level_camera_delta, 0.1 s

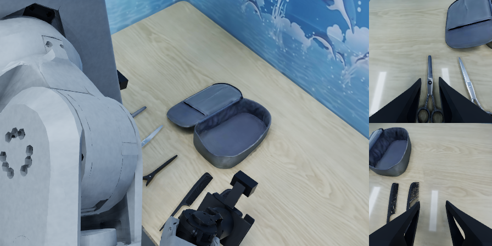R 107 864 427, 46 71 54, 75 2 -66, 49. L -157 902 729, 51 69 51, 67 5 -74, 32. Camera 948, 0 79 61, 100 0 0

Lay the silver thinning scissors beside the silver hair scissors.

R500500500500500500501 L470475525500502500501
